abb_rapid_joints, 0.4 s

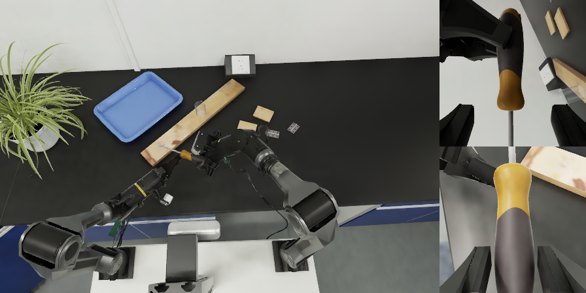R joints 30 98 -73 39 52 -64, 290 -5 176, 12 61 -78, 97 -24 -4, 29. L joints -21 86 -16 31 -63 95, 283 78 187, 68 -74 -6, 21 27 -94, 63. Camera -83 -50 968, 47 -2 -88, -4 -100 0
T_ROB_R: MoveAbsJ [29.7,97.8,-73.2,39.3,51.8,-63.9], vmax, fine, tool0;
T_ROB_R: g_MoveTo 29.3;
T_ROB_L: MoveAbsJ [-20.8,85.8,-16.4,30.6,-62.6,94.7], vmax, fine, tool0;
T_ROB_L: g_MoveTo 62.8;

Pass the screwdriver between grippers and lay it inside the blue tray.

T_ROB_R: MoveAbsJ [29.7,97.8,-73.2,39.3,51.9,-63.9], vmax, fine, tool0;
T_ROB_R: g_MoveTo 9.8;
T_ROB_L: MoveAbsJ [-23.0,90.2,-20.4,28.4,-63.3,96.0], vmax, fine, tool0;
T_ROB_L: g_MoveTo 62.1;
